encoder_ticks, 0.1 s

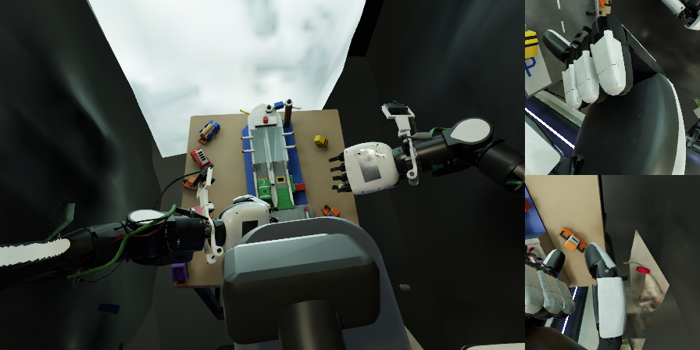R joints -16 -40 60 -106 62 -9, 367 -183 124, -25 0 -97, 5 -100 -1, 26, tips 43 99 66, 46 47 71, 22 75 5, 35 74 -9, 46 75 -28. L joints 34 -40 26 70 -20 53, 292 68 99, 0 1 -100, -1 -100 -1, 33, tips 39 -103 73, 39 -44 75, 22 -73 14, 35 -74 -2, 50 -73 -16. Camera 22 43 765, 51 -3 -86, -4 -100 1
1865,1594,2732,840,2749,1950,26,43,99,66,46,47,71,22,75,5,35,74,-9,46,75,-28,2440,1590,2348,2848,1824,2650,33,39,-103,73,39,-44,75,22,-73,14,35,-74,-2,50,-73,-16

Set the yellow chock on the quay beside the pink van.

1869,1591,2738,838,2761,1953,31,43,99,66,46,48,71,22,75,5,35,74,-9,46,75,-28,2472,1573,2335,2733,1841,2780,40,39,-103,73,39,-44,75,22,-73,14,35,-74,-2,50,-73,-16
